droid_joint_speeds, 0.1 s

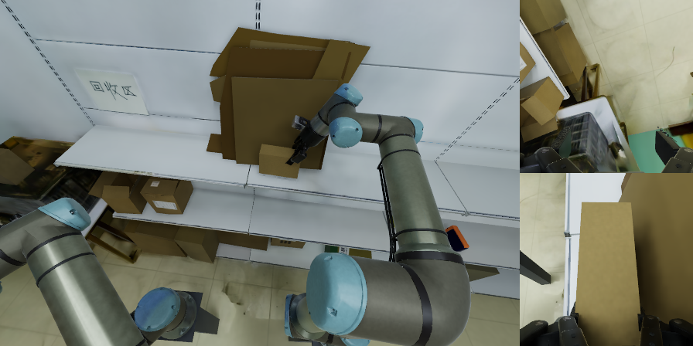R joints 85 -90 81 279 -65 -267, 510 -102 630, 5 42 -91, 99 -13 0, 51. L joints 139 -127 113 -104 -83 -16, 97 667 632, 20 43 -88, -92 40 -2, 87. Camera -56 1 1184, 65 2 -76, 7 -100 3

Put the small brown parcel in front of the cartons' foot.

[0.00, 0.02, -0.01, -0.01, 0.00, 0.00, 0.87, 0.00, 0.00, 0.00, 0.00, 0.00, 0.00, 0.00]
